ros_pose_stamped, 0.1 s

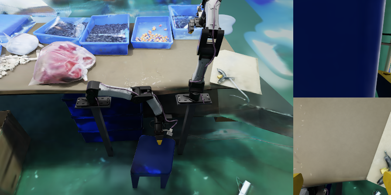R 274 -351 1009, 46 1 -89, 0 -100 -1, 94. L -121 -100 390, -89 0 -45, -45 3 89, 63. Camera -757 -6 1520, 69 -1 -72, -3 -100 -1
right_pose: {position: {x: 0.2742, y: -0.3515, z: 1.0090}, orientation: {x: -0.972, y: 0.003, z: -0.237, w: 0.006}}
right_gripper: {position: 0.0944}
left_pose: {position: {x: -0.1205, y: -0.0998, z: 0.3904}, orientation: {x: 0.591, y: -0.612, z: -0.366, w: 0.378}}
left_gripper: {position: 0.0630}

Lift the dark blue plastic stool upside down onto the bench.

left_pose: {position: {x: -0.1174, y: -0.1030, z: 0.3803}, orientation: {x: 0.588, y: -0.646, z: -0.326, w: 0.361}}
left_gripper: {position: 0.0218}
